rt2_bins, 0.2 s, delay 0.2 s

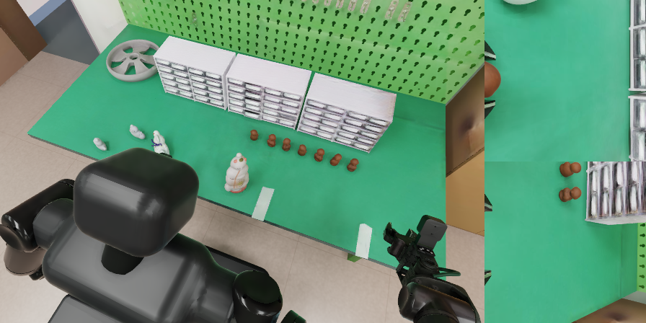R 395 -562 194, 76 2 -64, 3 -100 0, 53. L 374 220 37, 78 0 -62, 1 -100 0, 36. Camera -16 -218 1040, 46 20 -87, 39 -92 0

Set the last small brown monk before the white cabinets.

0 128 128 128 128 128 128 127 128 128 139 128 128 128 255
